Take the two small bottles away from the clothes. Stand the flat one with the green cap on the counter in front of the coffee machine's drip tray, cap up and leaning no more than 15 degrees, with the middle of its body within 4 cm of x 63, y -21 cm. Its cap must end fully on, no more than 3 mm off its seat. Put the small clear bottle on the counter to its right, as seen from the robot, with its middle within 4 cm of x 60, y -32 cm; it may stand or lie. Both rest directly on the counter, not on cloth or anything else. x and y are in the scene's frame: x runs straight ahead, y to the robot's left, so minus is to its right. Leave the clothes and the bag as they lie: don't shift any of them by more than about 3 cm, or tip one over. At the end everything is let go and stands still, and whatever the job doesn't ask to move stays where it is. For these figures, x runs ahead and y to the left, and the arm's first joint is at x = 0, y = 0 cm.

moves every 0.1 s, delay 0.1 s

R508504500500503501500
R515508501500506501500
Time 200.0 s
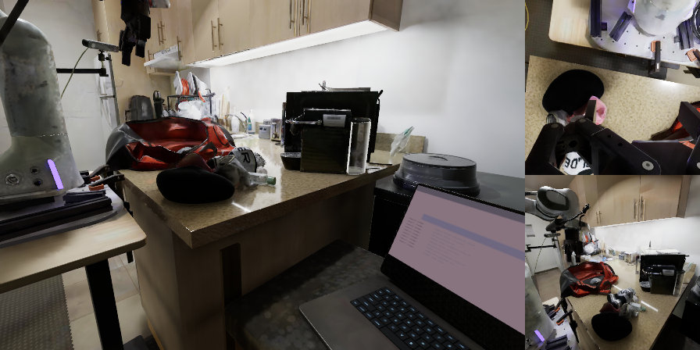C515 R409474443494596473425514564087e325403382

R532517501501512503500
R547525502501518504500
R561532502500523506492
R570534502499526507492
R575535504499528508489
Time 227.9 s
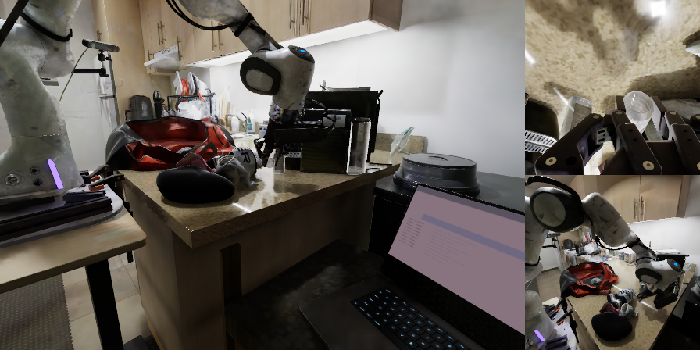C515 R505549455480587546408500460032e424420414

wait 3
R507500498
R515501496
R530502492
R542503489
R549507488
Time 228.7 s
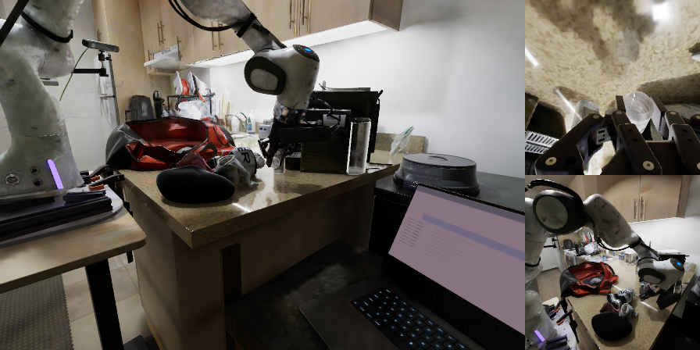C515 R511548453481587545408501460032e427424414

R551510488
R540519492
R529526495
R516526498
R508523500
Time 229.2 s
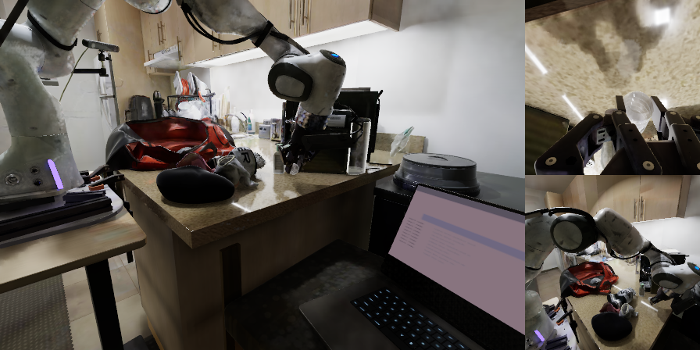C515 R524555449481587545408500460032e434436413

R504516501
R503510501
R503504501
R503500501
R502499501
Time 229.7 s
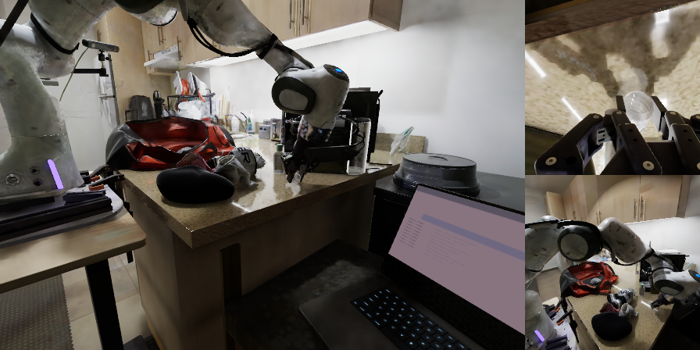C515 R525560449480587545408499460032e436441413

hold
hold
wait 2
R501499501501500500530
R500499501501500500530
R500499501501500500530
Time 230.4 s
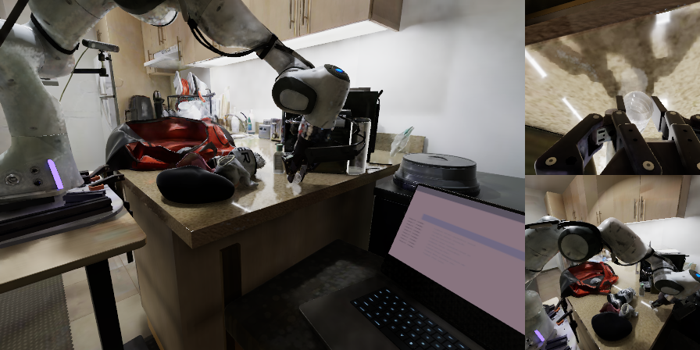C515 R526560449480587545408500460041e436442413

R499500500501500500521
R499500500501500500509
hold
hold
hold
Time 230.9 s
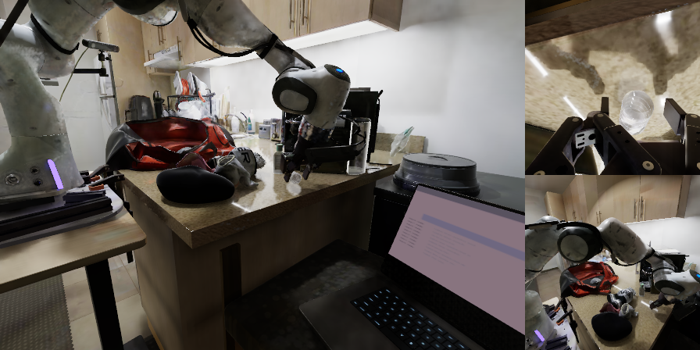C515 R526560449480586546408500460062e436441412

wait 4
R501493497
R502486495
R504470489
R507456484
R508446480
R508442477
R506448479
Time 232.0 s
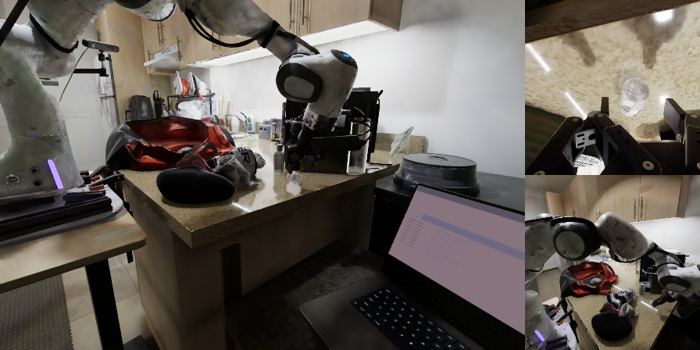C515 R529548444480586548408501460062e435439410

R504456481
R502468486497501501500
R501477489497501502500
R500486494497501502500
R499492496497502502500
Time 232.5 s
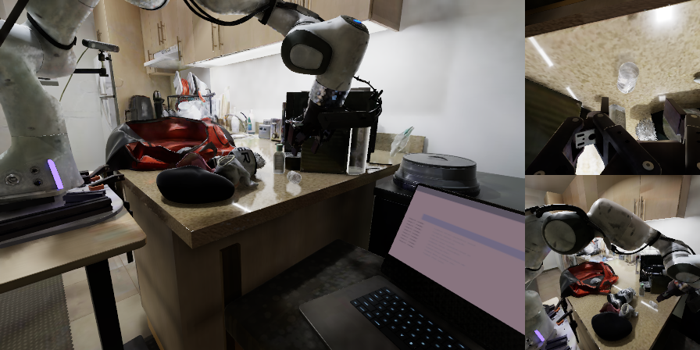C515 R530536439480586548409502458062e433434408

R499495497497502501500
R499496497497502501500
R499496497497502501500
R499496498497502501500
R499496498498502501500
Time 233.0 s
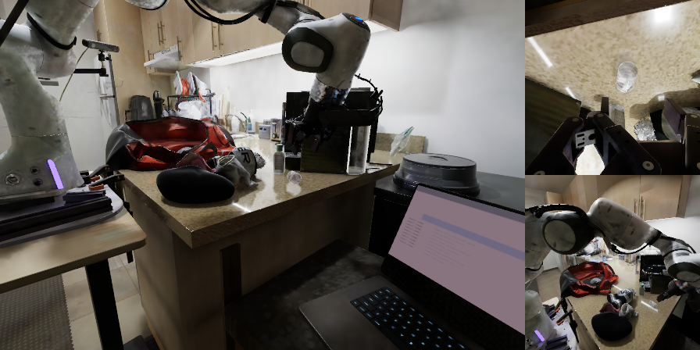C515 R530536439480586547409501459062e433434408

R499496499
R499497500
R498498501
R498499501
R498501501
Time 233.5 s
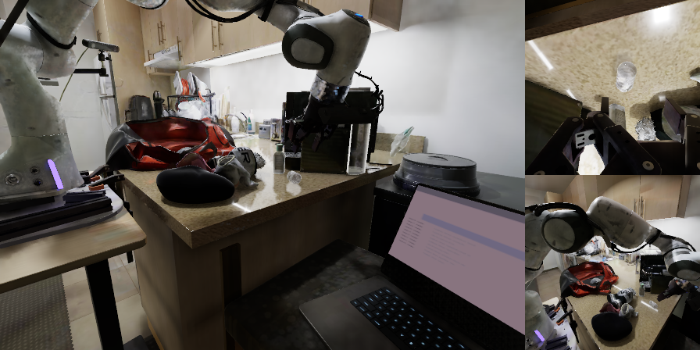C515 R530535439480586546408500460062e432434408

R498501500
R498501499
hold
hold
hold
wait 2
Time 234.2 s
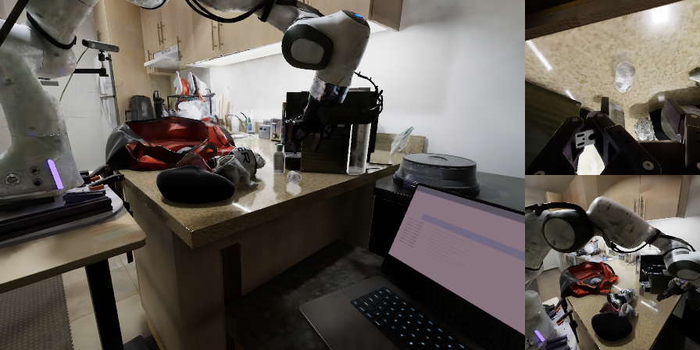C515 R530535439479586546408499460062e432434408

hold
hold
hold
hold
hold
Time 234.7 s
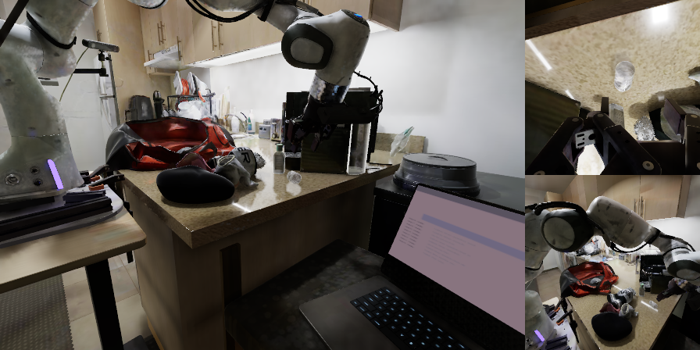C515 R530535439479586546408499460062e432433408

hold
hold
hold
hold
hold
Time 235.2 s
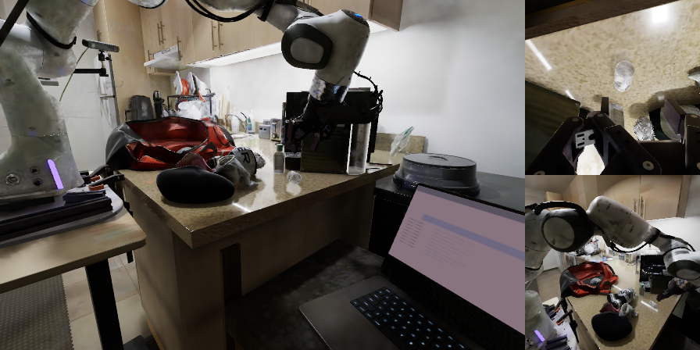C515 R530535439479586546408499460062e432433408

done
